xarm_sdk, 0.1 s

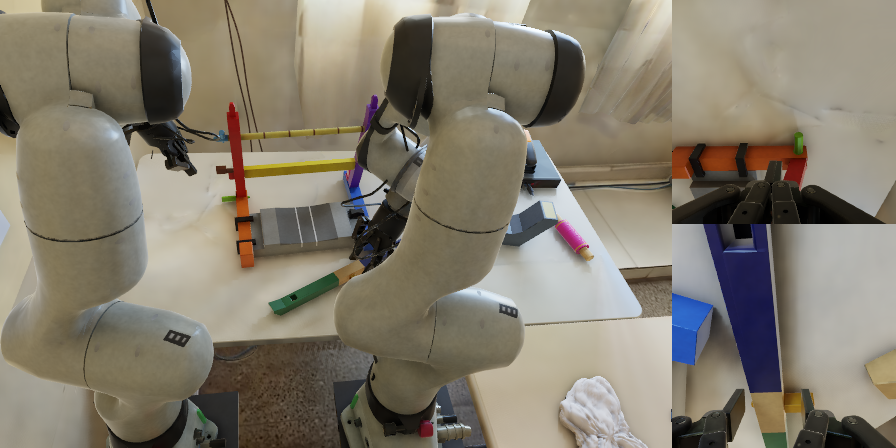R 347 -203 31, -22 45 -87, -91 -42 1, 50. L 564 183 147, 3 -38 -93, 100 6 0, 0. Camera -317 -1 922, 66 -13 -74, -12 -99 7
right.set_servo_cartesian([346.6, -202.5, 31.4, 179.5, 29.9, -65.2])
right.set_gripper_position(486)
left.set_servo_cartesian([564.2, 183.3, 147.2, 179.8, 22.3, 93.5])
left.set_gripper_position(0)

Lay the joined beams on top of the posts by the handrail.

right.set_servo_cartesian([349.1, -200.3, 18.7, 179.9, 30.3, -63.5])
right.set_gripper_position(481)
left.set_servo_cartesian([564.1, 183.3, 147.4, 179.9, 22.3, 93.5])
left.set_gripper_position(3)
